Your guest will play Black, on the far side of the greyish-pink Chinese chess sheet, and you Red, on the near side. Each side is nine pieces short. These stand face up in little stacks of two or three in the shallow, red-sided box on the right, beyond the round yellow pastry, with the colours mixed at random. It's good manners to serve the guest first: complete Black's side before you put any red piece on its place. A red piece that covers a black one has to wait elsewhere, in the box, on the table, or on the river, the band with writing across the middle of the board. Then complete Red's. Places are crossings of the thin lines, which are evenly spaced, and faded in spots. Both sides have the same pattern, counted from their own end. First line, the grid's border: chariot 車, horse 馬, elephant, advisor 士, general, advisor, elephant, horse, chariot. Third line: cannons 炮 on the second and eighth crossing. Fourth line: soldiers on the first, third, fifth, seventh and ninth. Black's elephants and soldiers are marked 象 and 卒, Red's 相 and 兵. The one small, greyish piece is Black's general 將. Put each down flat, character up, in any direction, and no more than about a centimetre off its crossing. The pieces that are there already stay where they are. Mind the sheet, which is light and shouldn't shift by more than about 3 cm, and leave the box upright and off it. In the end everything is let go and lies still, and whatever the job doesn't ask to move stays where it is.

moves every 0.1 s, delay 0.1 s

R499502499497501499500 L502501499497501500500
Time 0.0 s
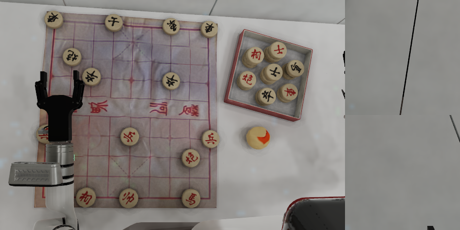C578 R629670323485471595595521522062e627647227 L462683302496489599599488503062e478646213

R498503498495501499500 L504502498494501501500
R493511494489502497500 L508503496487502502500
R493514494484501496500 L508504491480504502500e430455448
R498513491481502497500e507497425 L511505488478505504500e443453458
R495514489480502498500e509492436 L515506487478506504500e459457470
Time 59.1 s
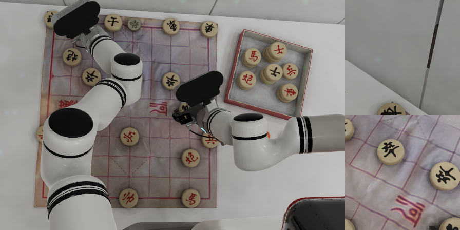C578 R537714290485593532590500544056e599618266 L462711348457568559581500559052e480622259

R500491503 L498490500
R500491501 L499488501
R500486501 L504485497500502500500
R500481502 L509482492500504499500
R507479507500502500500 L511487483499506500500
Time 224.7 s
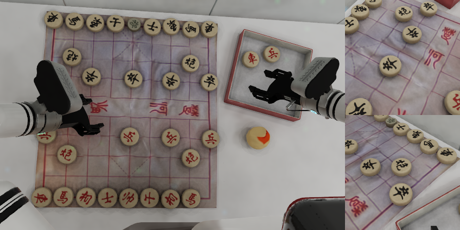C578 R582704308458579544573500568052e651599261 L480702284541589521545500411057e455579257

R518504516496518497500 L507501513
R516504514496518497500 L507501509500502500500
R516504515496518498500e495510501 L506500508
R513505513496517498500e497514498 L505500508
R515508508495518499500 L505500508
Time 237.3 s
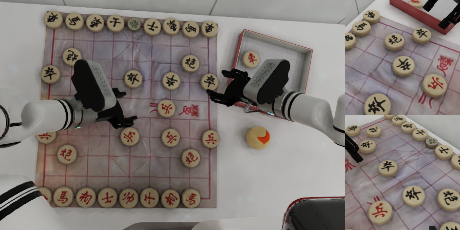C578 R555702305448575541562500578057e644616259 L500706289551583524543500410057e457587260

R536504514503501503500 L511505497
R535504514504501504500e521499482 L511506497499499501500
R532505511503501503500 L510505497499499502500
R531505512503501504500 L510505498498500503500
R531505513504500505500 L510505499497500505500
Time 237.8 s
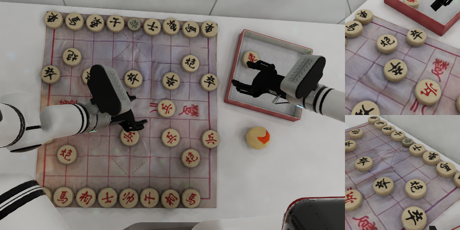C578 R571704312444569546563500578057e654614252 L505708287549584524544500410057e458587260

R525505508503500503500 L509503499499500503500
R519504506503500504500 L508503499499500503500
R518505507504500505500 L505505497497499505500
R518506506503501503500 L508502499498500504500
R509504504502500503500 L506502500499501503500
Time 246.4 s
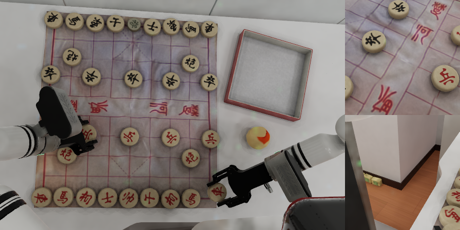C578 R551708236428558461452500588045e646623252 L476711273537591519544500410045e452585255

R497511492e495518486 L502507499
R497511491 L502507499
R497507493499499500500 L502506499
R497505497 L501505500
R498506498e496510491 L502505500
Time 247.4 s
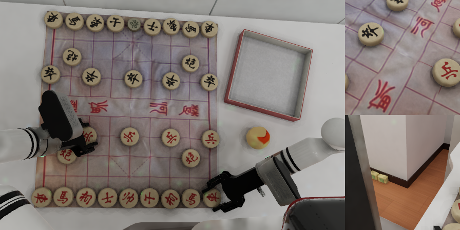C578 R550716233430558458449500586045e641632247 L475716272538591518544500410045e452590255

hold
hold
hold
hold
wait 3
R500500500501500500515 L500501500500500500515
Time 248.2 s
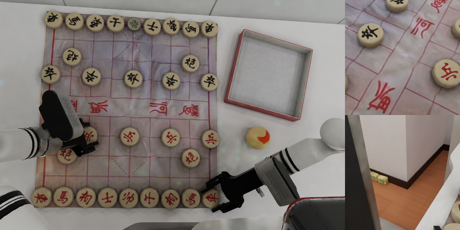C578 R550716233429557458449500586045e641632246 L476716273538591519544500410045e452590255

R501500500501500500515 L500501500500500500515
R501499499499500500510 L500500500500500500511
hold
hold
hold
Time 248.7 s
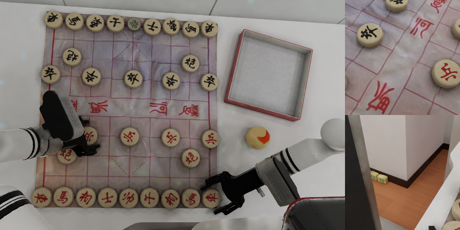C578 R550716233430557458449500586059e641632246 L476716272538591518544500410059e452591255

hold
R500494501 L499494500
R500489500 L499489500
R502487501 L498485501
R503486502 L499483501
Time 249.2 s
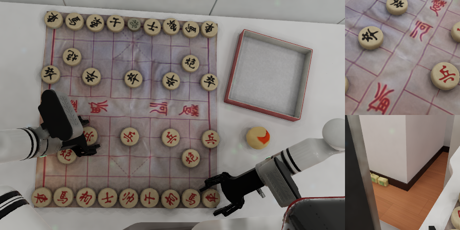C578 R549712232429557458449500586059e643630247 L476714272538591518544500410059e452588255

R507486507502501498500 L494482502
R512487512503502497500e516488499 L490481504
R522487517503504496500e522484496 L481481507
R528486519503506495500 L476481509
R524491516503505495500 L478486507
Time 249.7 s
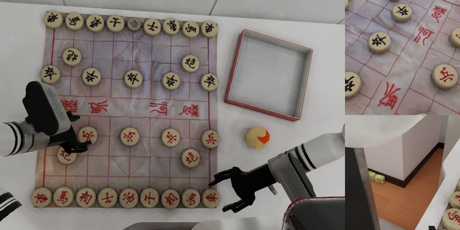C578 R554704236430560462452500588059e651623248 L470705274538591518544500410059e452581254

R525491515503506494500 L479489506
R529488514503507494500 L474490507
R524493511503504495500 L480494504
R521496510502505495500 L485498502
R521495509502506495500e514485490 L483499502
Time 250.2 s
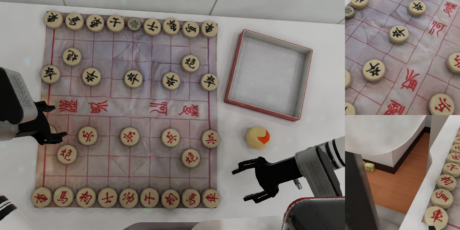C578 R566699243432568472461500592059e660612246 L458699278538591519544501410059e451581253

R520497508502505495500e512487490 L484500501
R516498506502504495500 L490500499
R514497506502504495500 L491500500
R513498505502503496500 L491500500
R510499505502503497500 L494501499
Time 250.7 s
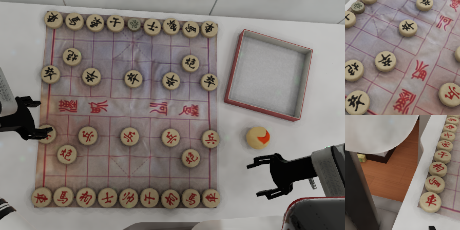C578 R573697246436574479469500595059e665604244 L451698280538591519544501410059e449586251

R509499504501502498500 L495501498
R508498503 L495500498
R508498504500501498500 L495500499
R508498503 L495500499
R507498503501501499500e504500492 L496501498
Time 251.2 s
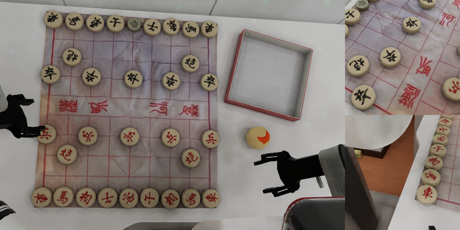C578 R577696247438576481472500596059e667601243 L447698281538591519544501410059e448589250

R504499502e504502492 L499501498
R502501499 L501501498
L501501498
L501501498
L502501498
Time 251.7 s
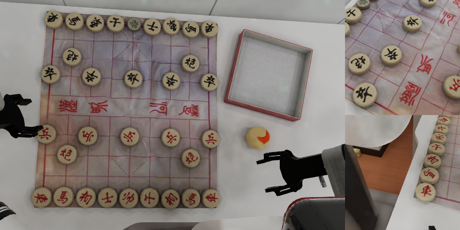C578 R578695248438576482472500596059e668601241 L446698281538591519544501410059e448590250

L502500498
hold
hold
hold
hold
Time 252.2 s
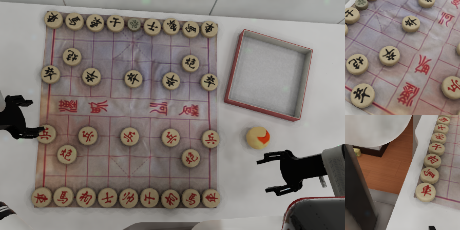C578 R578695248438576482472500596059e668601241 L447698280538591518544500410059e448590250

hold
hold
hold
hold
hold
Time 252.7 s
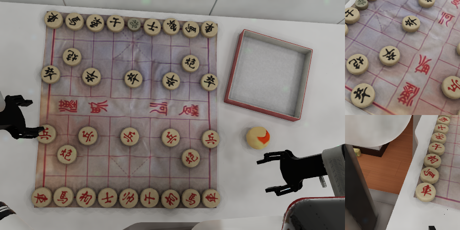C578 R578695248438576482472500596059e668601241 L447698280538591519544500410059e448590250

hold
hold
hold
hold
hold
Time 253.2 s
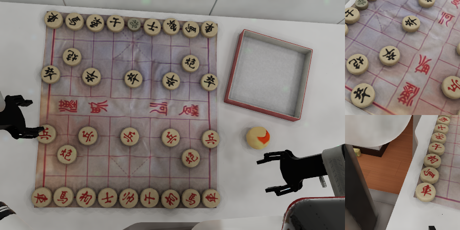C578 R578695248438576482472500596059e668601241 L447698280538591519544500410059e448590250

done
